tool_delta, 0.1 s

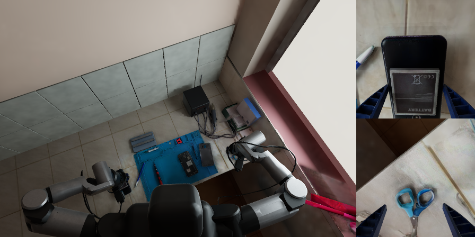R 332 1213 281, 0 100 0, -97 0 25, 78. L -341 1216 122, 0 100 0, -88 0 -48, 76. Camera 1254, -1 92 39, 100 1 0

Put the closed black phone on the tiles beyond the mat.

R500500500500500500499 L500502500500500500458
